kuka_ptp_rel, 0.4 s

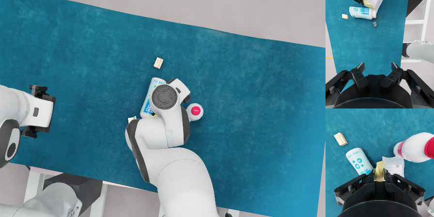R joints 17 5 2 -149 0 154 13, 413 -104 76, -1 0 -100, -62 -79 0, 23. L joints -1 -42 0 -153 0 112 46, 327 246 306, 1 0 -100, -100 3 -1, 85. Camera 317 -118 1198, 9 2 -100, 15 -99 0

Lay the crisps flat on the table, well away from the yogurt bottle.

R: PTP_REL {A1 -0.04, A2 -0.01, A3 0.10, A4 -0.01, A5 -0.04, A6 0.00, A7 0.15}
R: GRIP(0.0)
